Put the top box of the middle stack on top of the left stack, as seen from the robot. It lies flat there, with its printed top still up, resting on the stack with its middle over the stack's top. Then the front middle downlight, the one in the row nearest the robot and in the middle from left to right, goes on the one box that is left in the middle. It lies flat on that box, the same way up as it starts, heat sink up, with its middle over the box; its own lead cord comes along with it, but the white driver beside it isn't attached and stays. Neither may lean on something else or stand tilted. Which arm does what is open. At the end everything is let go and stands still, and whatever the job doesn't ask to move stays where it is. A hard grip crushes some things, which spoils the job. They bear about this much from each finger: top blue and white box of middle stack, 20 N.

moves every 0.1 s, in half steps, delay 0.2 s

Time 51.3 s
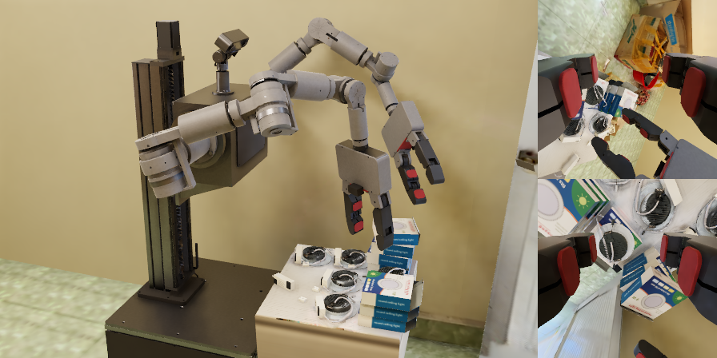C521 R574692642516598510446500584106e498573597 L621666670524564427516423438106e543556773 E500537

hold
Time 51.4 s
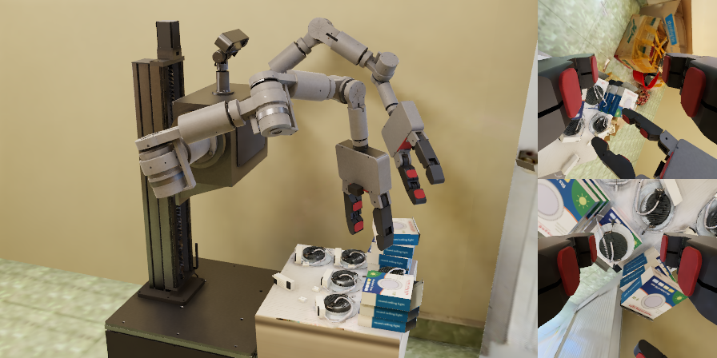C521 R574692642516598510446500584106e498573597 L621666670524564427516423438106e543556773 E500537

done
